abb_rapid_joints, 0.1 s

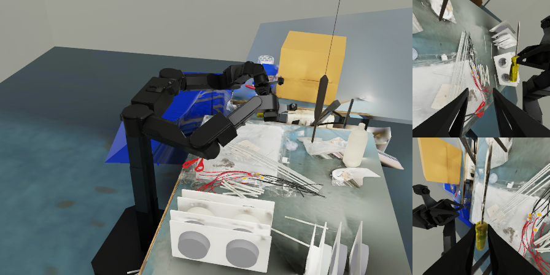R joints -94 19 61 -65 -116 -38 81, 677 -19 325, 2 72 -69, 22 -68 -70, 20. L joints 79 -38 -47 97 112 52 -64, 632 125 297, 36 -71 -60, -18 -69 70, 43. Torso joints 14. Base. Camera 796 -1470 1176, -23 79 -56, 96 28 0
T_ROB_R: MoveAbsJ [-93.5,18.8,61.3,-64.8,-116.1,-37.7,80.6], vmax, fine, tool0;
T_ROB_R: g_MoveTo 20.4;
T_ROB_L: MoveAbsJ [78.6,-38.1,-46.5,97.4,112.3,51.6,-64.4], vmax, fine, tool0;
T_ROB_L: g_MoveTo 43.5;
Set_torso [13.8];
Set_base [0.0,0.0,0.0];

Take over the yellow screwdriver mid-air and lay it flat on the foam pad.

T_ROB_R: g_MoveTo 9.0;
T_ROB_L: MoveAbsJ [77.7,-34.2,-38.5,102.6,116.7,60.4,-57.9], vmax, fine, tool0;
T_ROB_L: g_MoveTo 44.3;
Set_base [0.0,0.0,0.1];
